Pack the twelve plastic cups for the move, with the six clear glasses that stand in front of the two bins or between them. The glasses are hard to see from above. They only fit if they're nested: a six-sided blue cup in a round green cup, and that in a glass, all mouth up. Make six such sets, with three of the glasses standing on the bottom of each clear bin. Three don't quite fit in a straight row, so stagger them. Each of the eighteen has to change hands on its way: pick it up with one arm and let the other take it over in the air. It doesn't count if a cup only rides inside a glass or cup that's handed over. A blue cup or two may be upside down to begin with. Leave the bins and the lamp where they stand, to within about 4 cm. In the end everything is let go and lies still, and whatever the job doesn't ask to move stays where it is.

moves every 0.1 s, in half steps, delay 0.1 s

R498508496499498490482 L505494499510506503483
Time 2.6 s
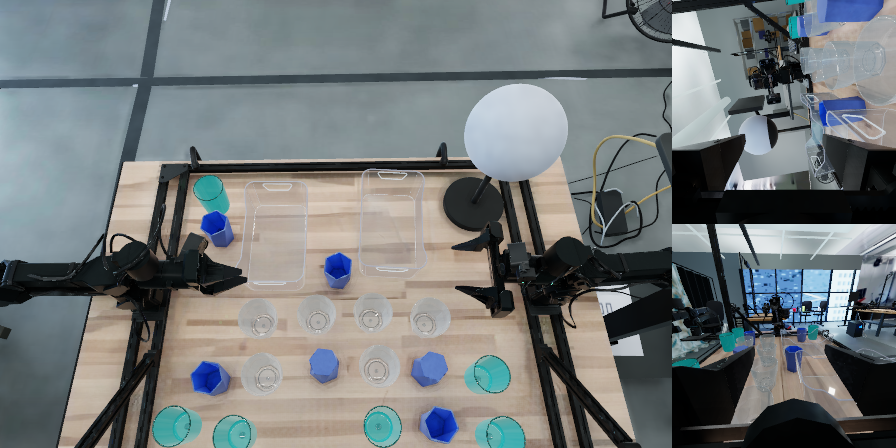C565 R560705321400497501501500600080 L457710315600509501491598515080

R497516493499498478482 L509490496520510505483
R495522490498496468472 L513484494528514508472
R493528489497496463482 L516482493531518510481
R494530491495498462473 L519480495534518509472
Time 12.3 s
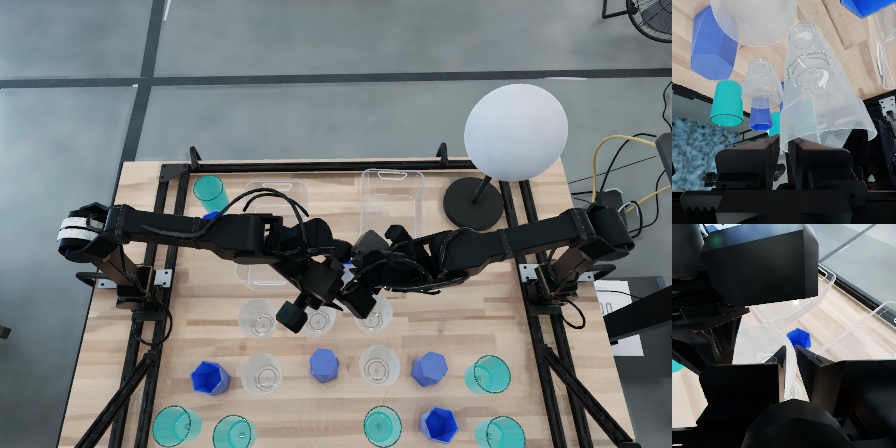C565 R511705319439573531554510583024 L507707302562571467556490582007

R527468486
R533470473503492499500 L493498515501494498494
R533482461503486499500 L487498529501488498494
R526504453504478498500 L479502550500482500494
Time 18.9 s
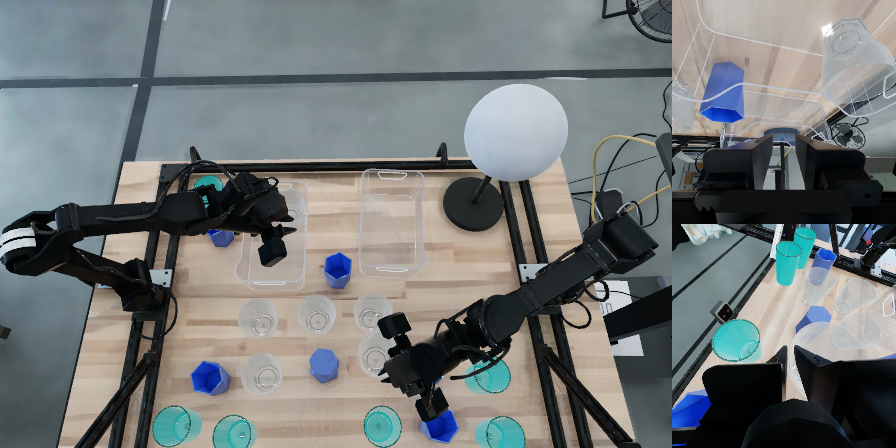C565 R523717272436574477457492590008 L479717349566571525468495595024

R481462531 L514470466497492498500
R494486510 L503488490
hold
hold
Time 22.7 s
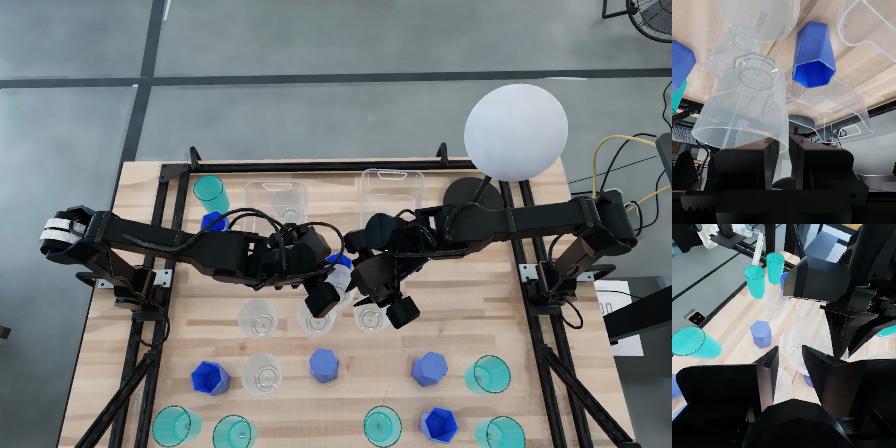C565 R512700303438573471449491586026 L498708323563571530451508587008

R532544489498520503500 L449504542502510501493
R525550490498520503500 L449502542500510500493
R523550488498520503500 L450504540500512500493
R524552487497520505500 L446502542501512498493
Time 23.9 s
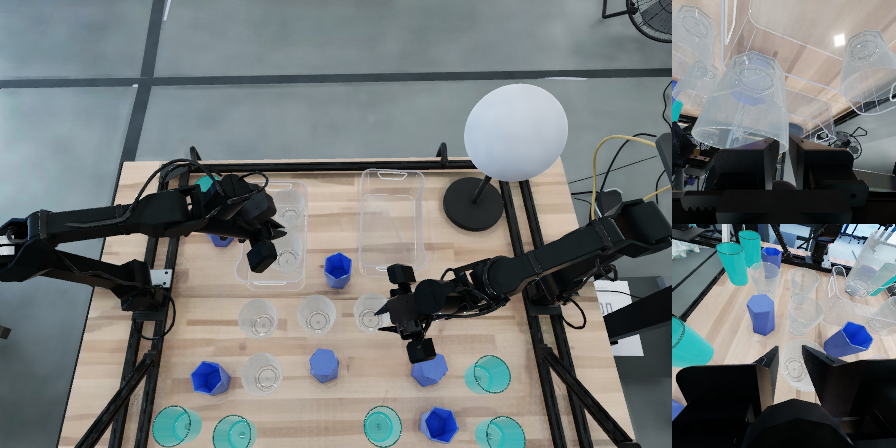C565 R524724297426567490479491597026 L473713344567572519465508593008

R501526498500504500500 L493520508501504498493
R500520500 L494516506
R500516500500504500500 L495512504
R500512500 L496510502
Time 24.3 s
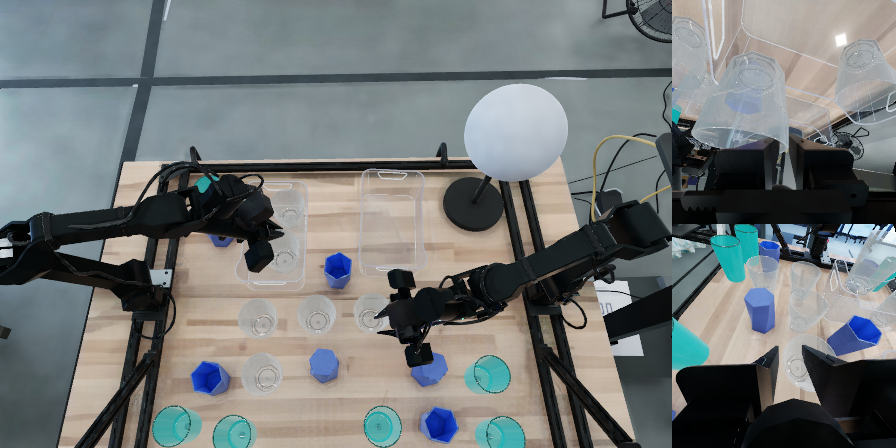C565 R524728296426566491480490598026 L472716345568571518467508594008

R500512500498504499500 L496510502
R500514500 L496508502
R500514500 L496508502
R503514499 L498508503
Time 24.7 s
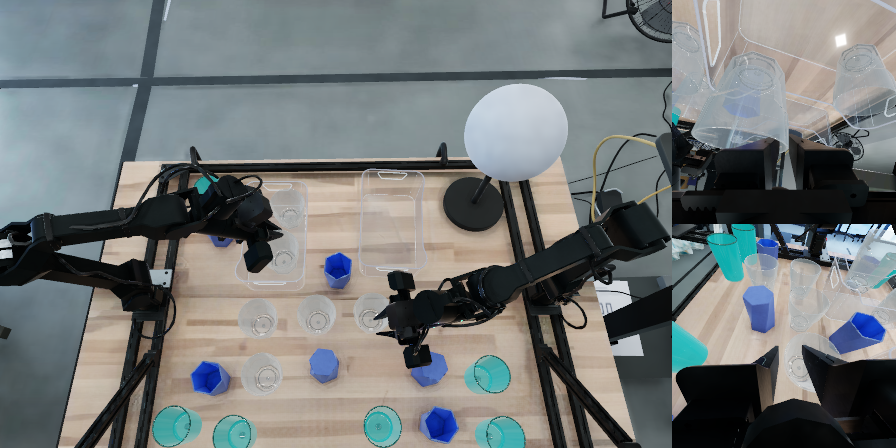C565 R523729296425566492482491598026 L471718345568571518467508594008

R502510501 L499504502
R500504500
R501504503
hold
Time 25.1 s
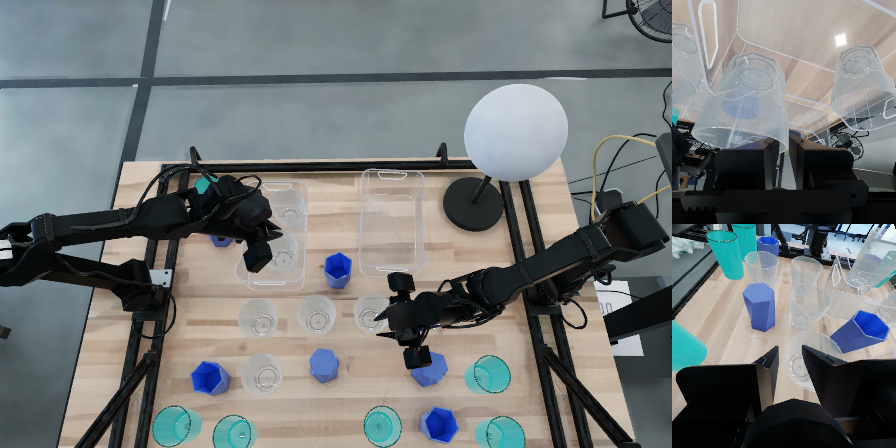C565 R524730296426566492482491598026 L471718346568571518467508594008

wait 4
R496508500 L500516500500502500493
R491518499502502501500 L503534499
R488526500 L501556498
R486532501 L500566500
R487530499 L499570502
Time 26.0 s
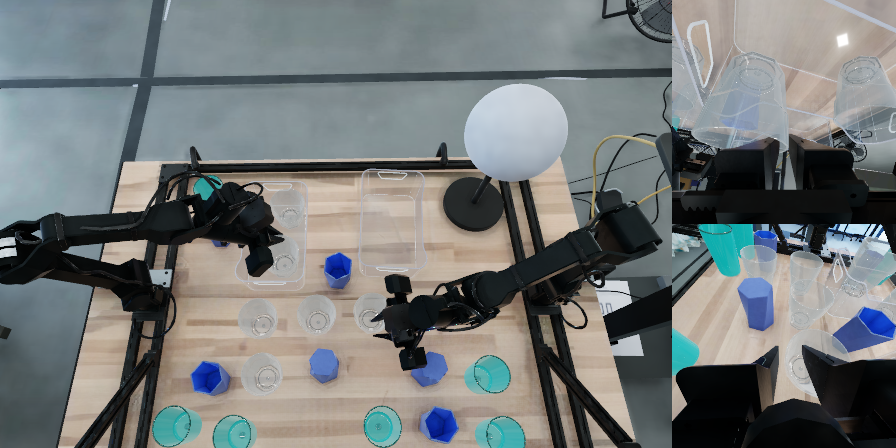C565 R522735296425566494483490598026 L471728345569571517468508595008

R488526497 L502568501
R491518499499500502491 L500552500
R494514499499500502491 L500532500
R498506499500500500477 L500512500500500500515
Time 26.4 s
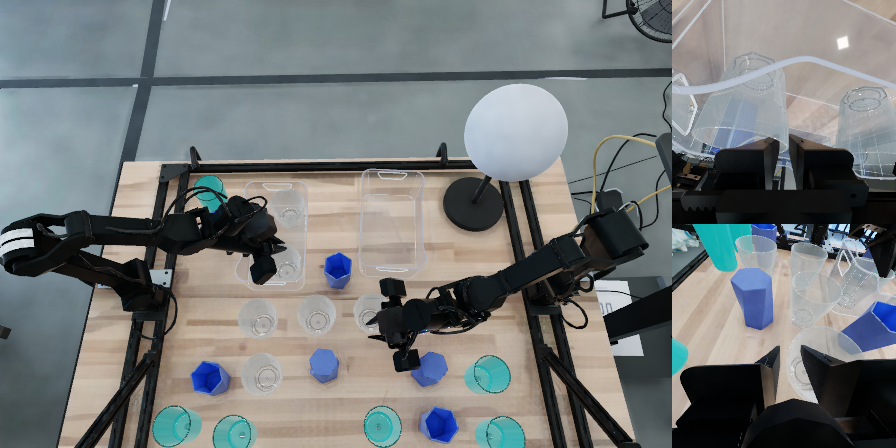C565 R520739296425566494483491598018 L471738345569571517468508595008

R501502498501498498482 L500506500499500502515
R500500500500498500491 L501500503500500500512
R500500500500500500491
R501500498500500500491
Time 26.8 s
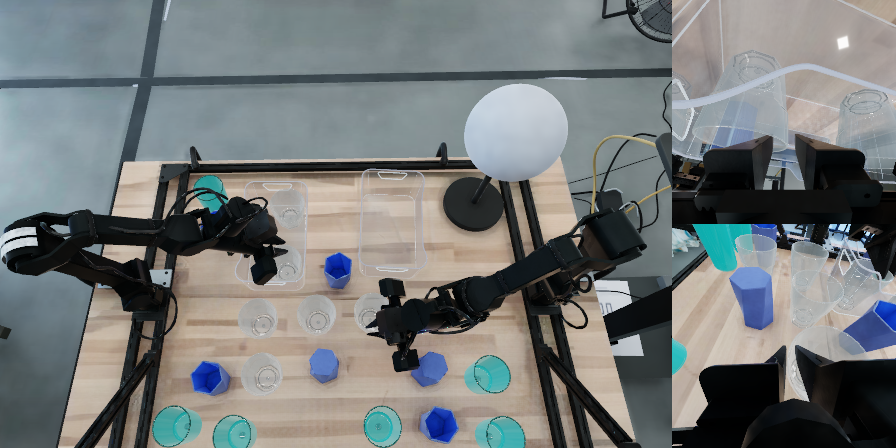C565 R520739296425566493483491598010 L471738346569570517468508595022

L498504499
hold
R500482500 L490476497
R502464501 L483450494
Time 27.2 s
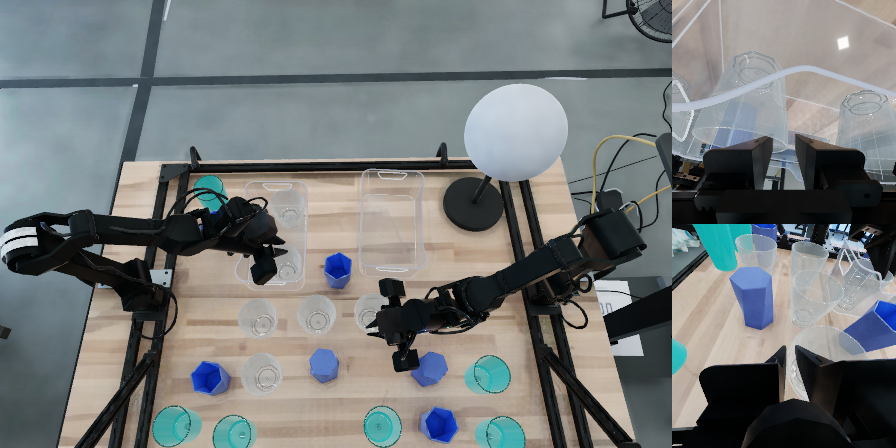C565 R520739296426566493483491598010 L471737345569571517468508595022

R499436502 L495422474499496502500
R497416501 L513406456498492503500
R489402503499494502491 L529404441497488505505
R482398503499488502491 L538410437494486506505
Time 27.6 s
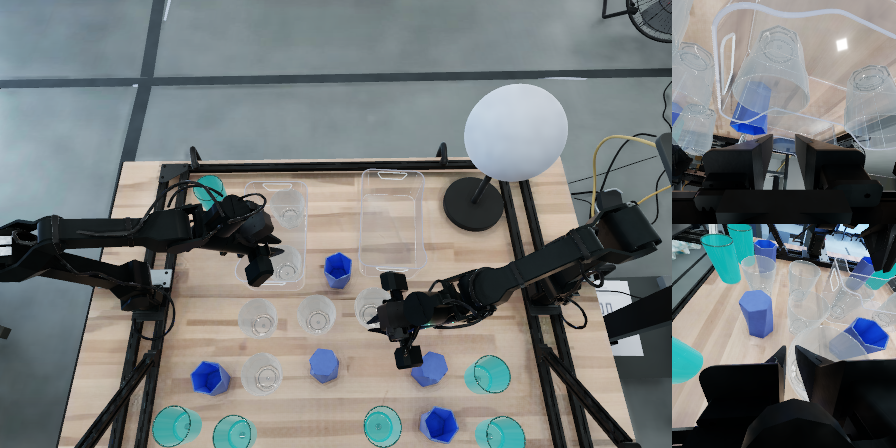C565 R519724296426566493482491598010 L472720338566573519465508593023

R465408507502480501491 L546416432494486506505
R454420510502476501491 L548418433496486507500
R468454506499484502491 L528452461498492503500
R490484501499494502491 L508484486
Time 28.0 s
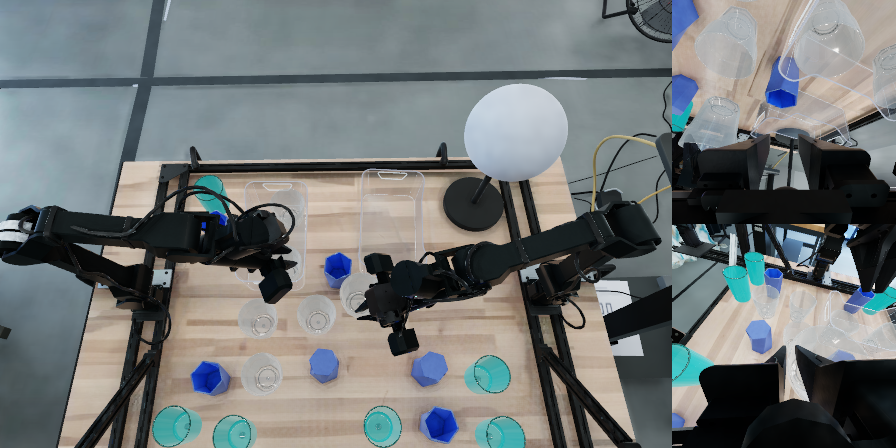C565 R512709298427566482469491594010 L481705325561576523456509589028

hold
hold
R498496499
hold
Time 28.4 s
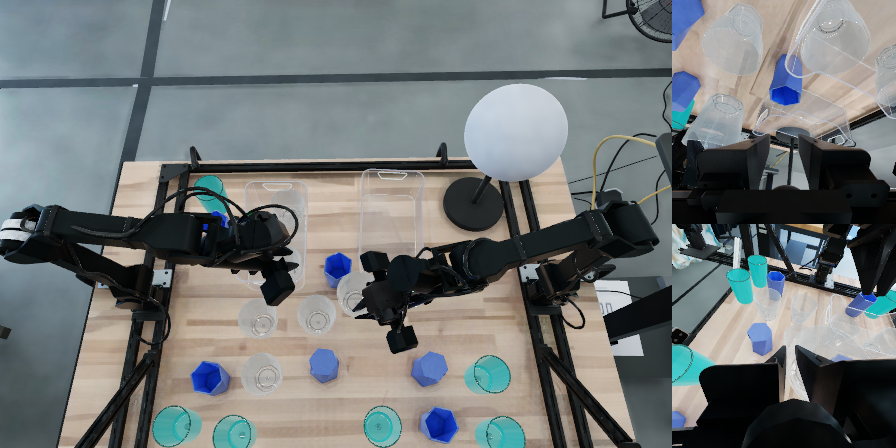C565 R512709298427566482469491595010 L481706325561576522457509590028

R498496499
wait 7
R486494503501492498491 L508484491499498502500
R470492507501484498491 L514468481499496502500
R459488510500476500491 L521452473499494502500
R454488510502474501491 L522450471498492503500
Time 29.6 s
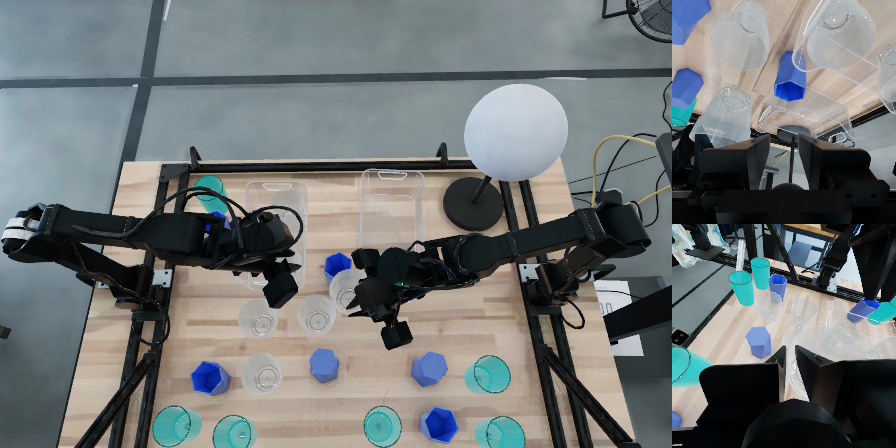C565 R506708299429566476461491592010 L483701322560577523455508589028

R458488507501476498491 L528468477498494503500
R463490508501480498491 L532488482
R480496502500488500491 L529512494
R495500501 L525524501500498500500
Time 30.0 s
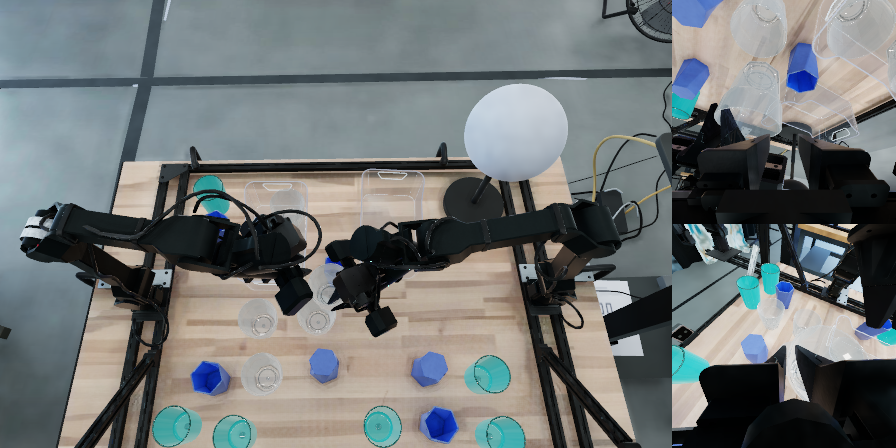C565 R499706301433566467449491585010 L489698318558578524452508587028

L519530507
L516528505
L519530507
L524530507
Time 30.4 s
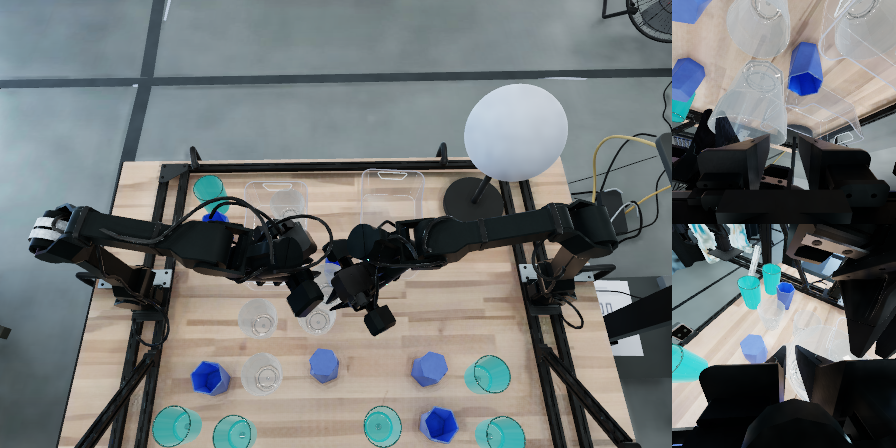C565 R499707300433566467449491585010 L492704320557578525451508587028

L519522507500500500490
L511512505500500500490
L503506502500500500476
L503502499500500500481
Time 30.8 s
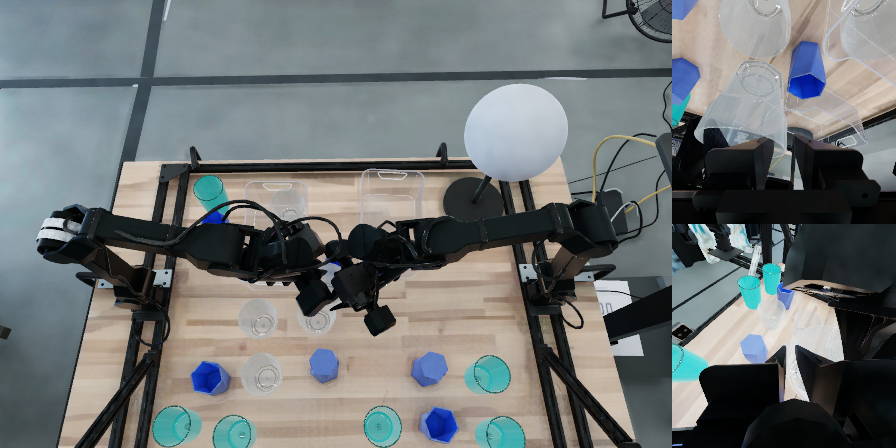C565 R499707301433566467449491585010 L495707321558578525451508587011

L500500500500500500491
L498498499500502500491
L498498499500500500491
R503496499500500500517
R507494500500500500517
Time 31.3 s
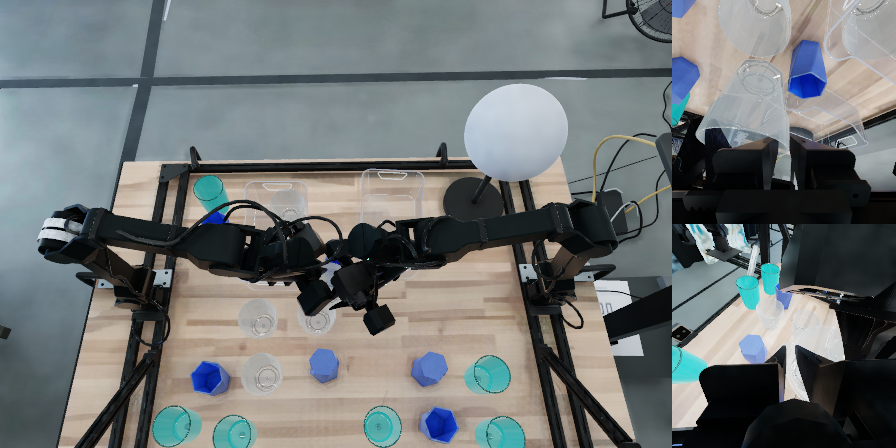C565 R499706301433566467449491586012 L495707321557578526450508586008

R521478508500500500513 L499500502500502500493
R531472519 L500498500500500500495
R537474504499502497500 L491500511500500500495
R542486486498506496500 L479500523500500500495
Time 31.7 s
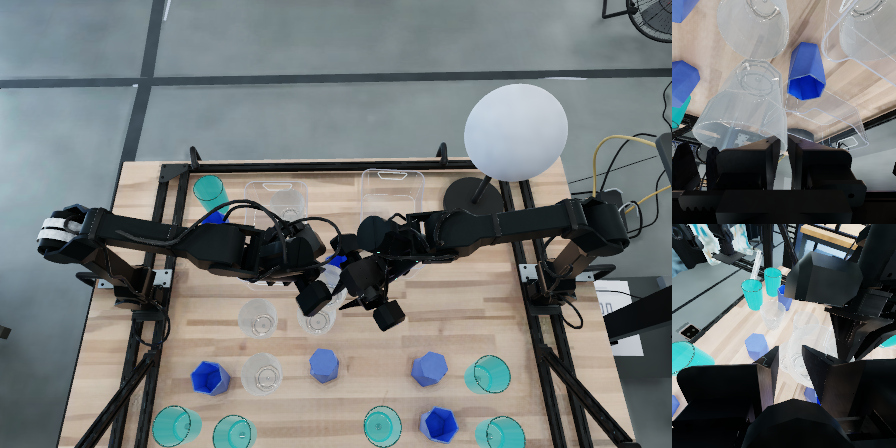C565 R505700302433566466448491585025 L494707321557578525451507587006

R536510464496508495500 L463502541
R530524455496510495500 L454502549
R522526457498508496500 L456502548
R520524456496510495500 L458502547501498498495
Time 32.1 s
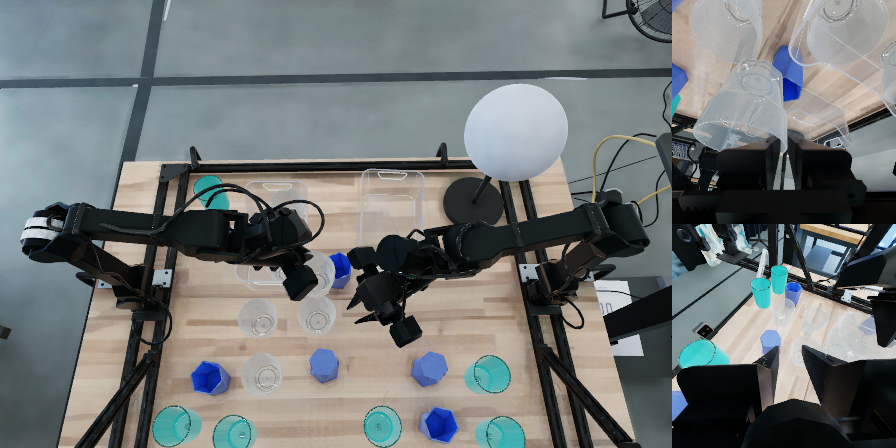C565 R511703292433567468452494588025 L486708331557579525451508587006

R522528452496510495500 L454504549
R521526454495510497500 L456504546
R519526458497510498500 L456502546
R520526451495510497500 L454502549502500501495
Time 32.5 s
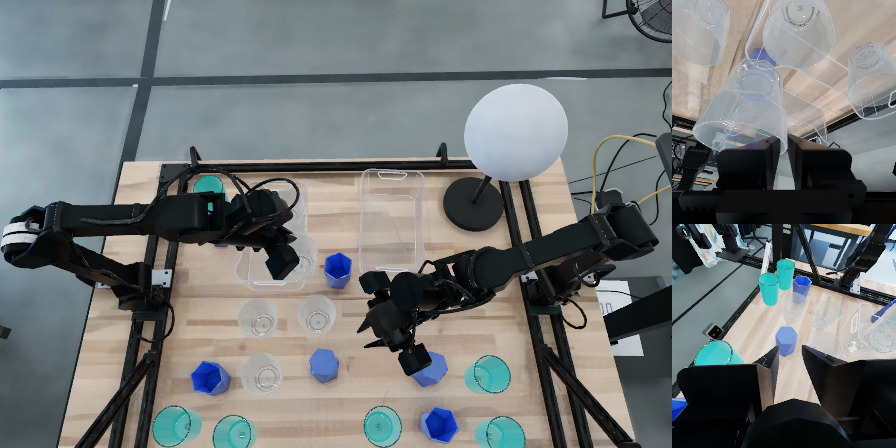C565 R516708283433568470457497590025 L477708340557578526450508586006

R518526455496508495500 L456502548
R518528455496508495500 L455502547
R519530453496510495500 L453502551
R519528453498508496500 L456502546
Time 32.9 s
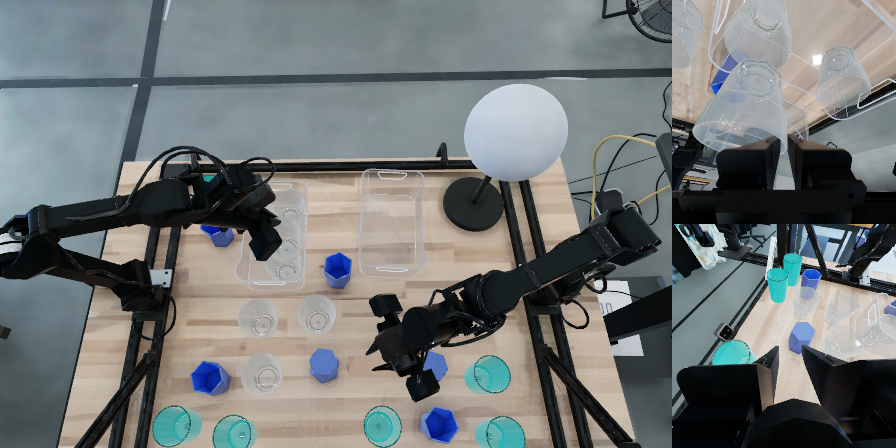C565 R520712273433569471461501592025 L468708350557578526449508586006

R517530457498510496500 L458508547
R514532457497510498500 L458514542501500503495
R512530461497508498500 L461518542
R507520476497506498500 L478510524
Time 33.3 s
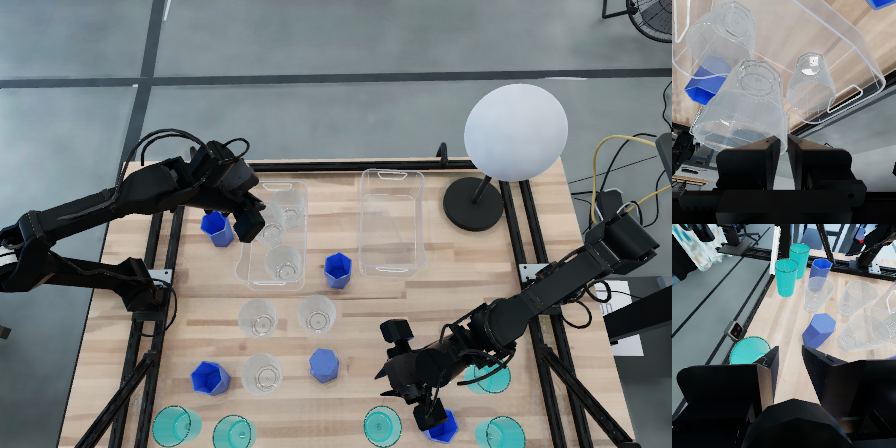C565 R524718263433569473466503594025 L460710359556578527449507586006

R502520485 L484518514
R498522487 L489524510
R498524487499504497500 L491524511
R499520490 L492518509
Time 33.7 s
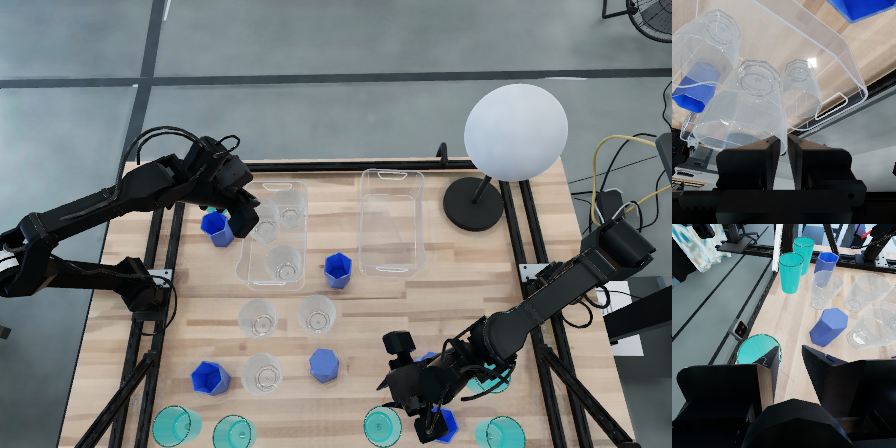C565 R524721260433569474467504594025 L457714362556578527449507586006

R498514492 L494516506
R497510493 L495516504
R498510496 L498510503
R500512496500504500500 L497508505
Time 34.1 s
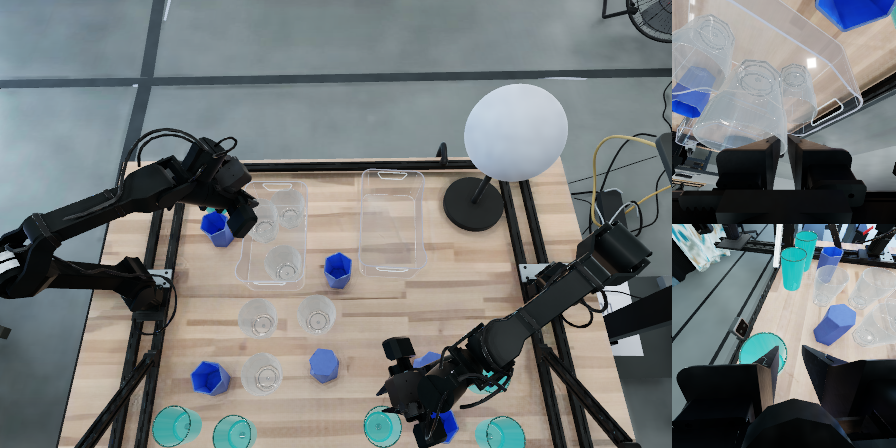C565 R524724258433570474468504595025 L456716363556578527449508586006

R498508496 L497510505
R499510497 L495512504
R498510499 L496510502
R498508499 L499506502
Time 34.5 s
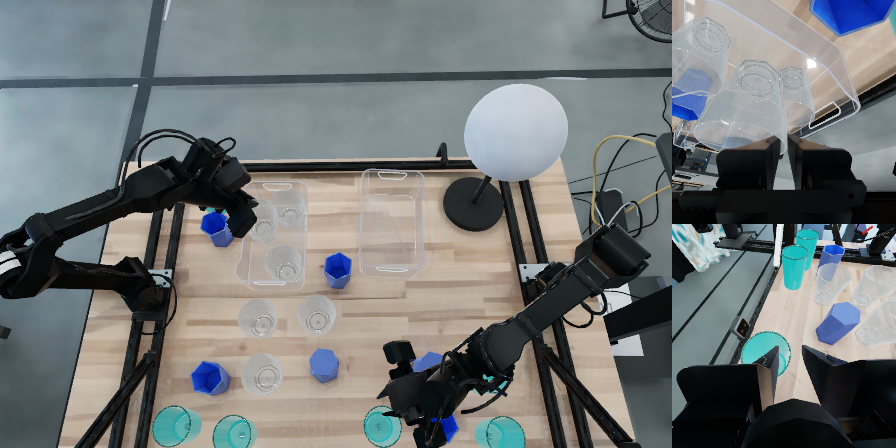C565 R524725257433569475469504595025 L455718364556578527449508586006

R499506502
R498504503
R499504502
R499502502
hold
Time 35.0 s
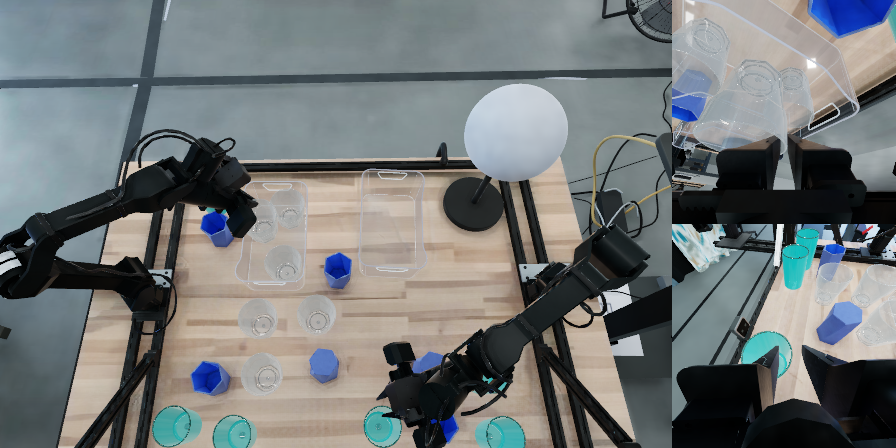C565 R524725257433569475469504595025 L455718364556578527449508586006

hold
R496512500 L500516500
R491522499499502497500 L500534500
R487530499 L500556500
R487530494 L502564501
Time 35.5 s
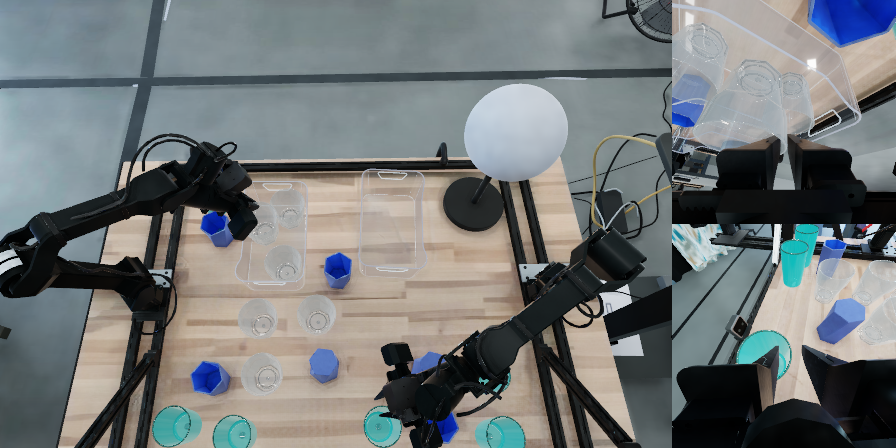C565 R523729257433570476470505595025 L455724364557578526449508586006

R487530494 L500570500
R489528495 L500568500
R492518498499498502492 L500550500
R496512500500500500492 L500532500
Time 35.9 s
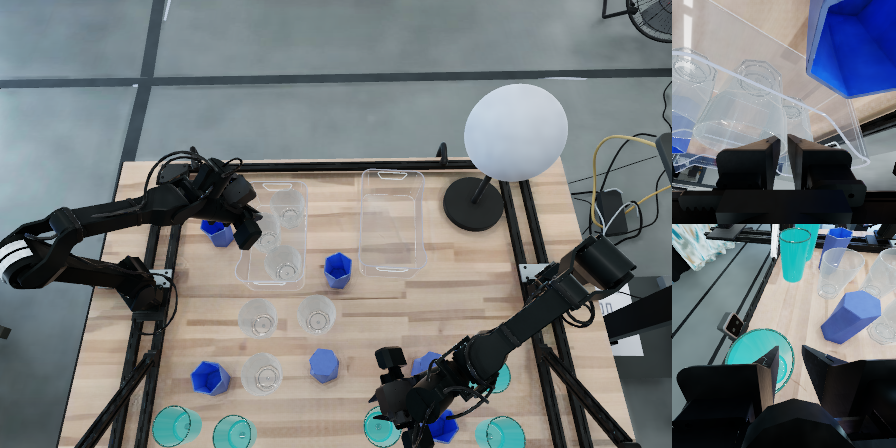C565 R521734256433570475471505595023 L455737364556578526449508586006

R497504501500500500477 L500512500501500498517
R498500499500500500482 L500504500501500498517
R500500500500500500493 L500500500500500500513
R500500500500500500495
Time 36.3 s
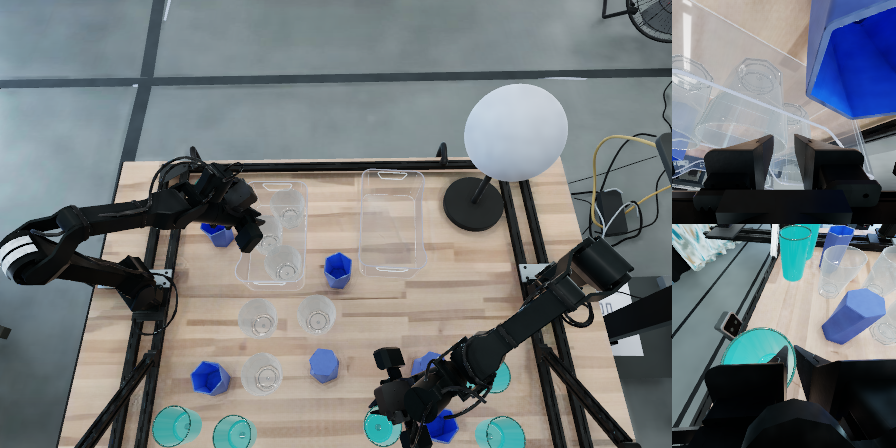C565 R520735256433570475470505595006 L455739364557578527449508586021

R500500500500500500495
R500500500500500500495
hold
R500484500 L492476498
R500468500 L486450492
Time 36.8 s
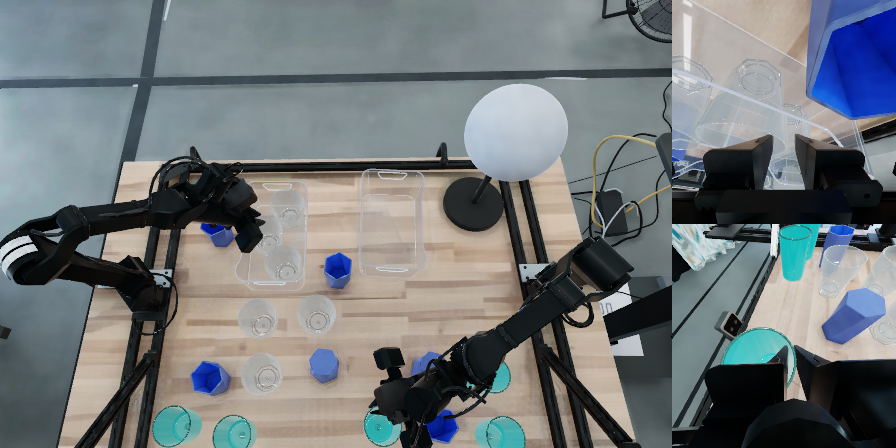C565 R521735256433570475470505595006 L455737364557578526449508586021

R500442504 L505430477504514498500
R499424509499502502495 L526428462504530498500
R497418524499510502495 L540436454505540496505
R495420539500516500495 L543444456505540496505
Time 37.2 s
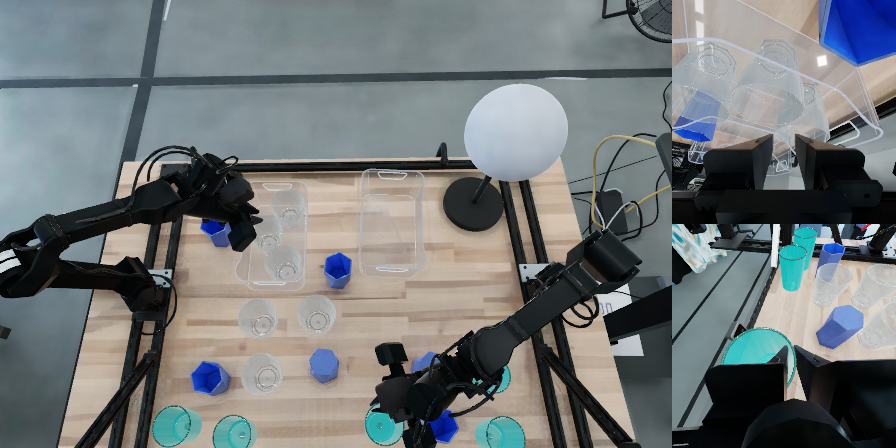C565 R520721258433570476472505596006 L458724358562576518464507593023

R494434552500520500495 L545452457505540496505
R493446557500522500495 L545456457505540496500
R495472535500514500495 L527474474504524498500
R499490513 L510492492502508501500
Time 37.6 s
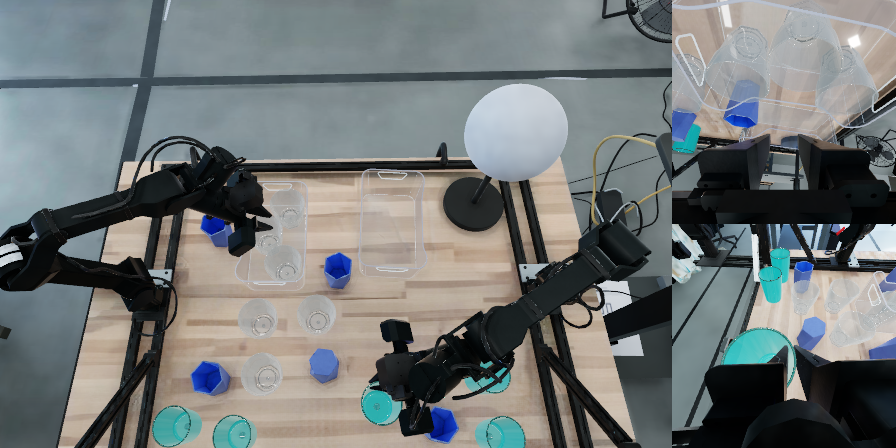C565 R519711268430570486485505599006 L467715350567574504489504599028

hold
hold
hold
hold
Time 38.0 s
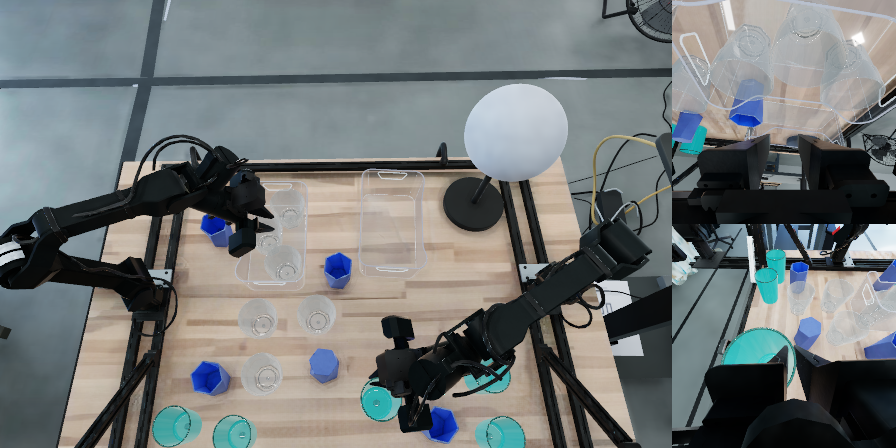C565 R519711267430570486485505599006 L467716351566575504488505599028

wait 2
R496496521500508500495 L510490492501508498500
R495494539500516500495 L519480484501516498500
R493492561500526500495 L528472473502526497500
R492492570498530499495 L534468467504530498500
R492492568501526498495 L530472469504528498500
